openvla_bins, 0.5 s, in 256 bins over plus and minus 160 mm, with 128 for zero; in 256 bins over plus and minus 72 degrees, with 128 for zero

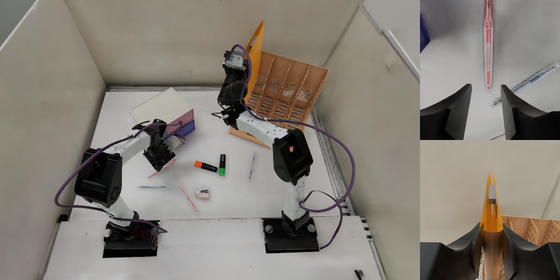R 127 -297 848, 36 -92 16, 91 31 -28, 20. L -230 109 1002, 8 44 89, 63 67 -39, 41. Camera 969, 1 -52 -85

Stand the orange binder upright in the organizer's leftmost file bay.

128 128 129 128 128 128 0 128 127 128 128 129 128 114
